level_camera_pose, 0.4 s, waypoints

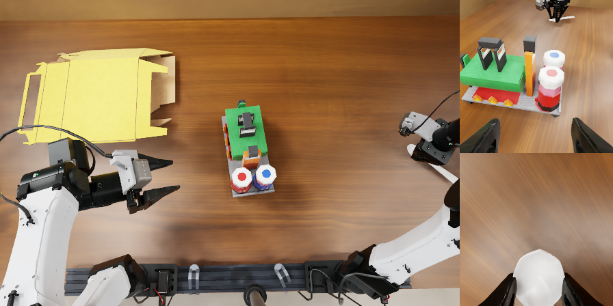R 498 753 246, -3 100 0, 62 1 78, 33. L -119 595 144, 91 31 28, 30 -1 -95, 52. Camera 791, 0 95 31, 100 0 0
R625688311497600500562501578033 L470649286591531528530499405052

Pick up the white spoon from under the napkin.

R624691312497600501551501586058 L470649286591531528530499405051
